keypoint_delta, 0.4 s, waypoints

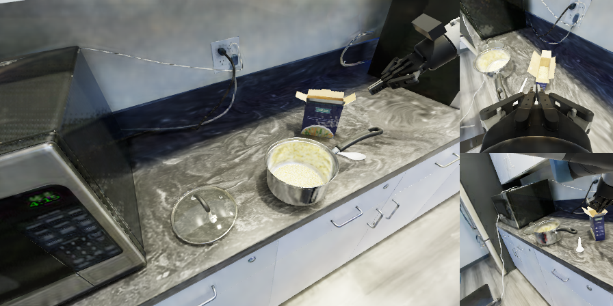R 379 307 572, -70 70 14, 20 1 98, 1. Camera 492, -5 67 74, 100 8 0

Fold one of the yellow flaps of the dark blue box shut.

R493525512502500504500500495
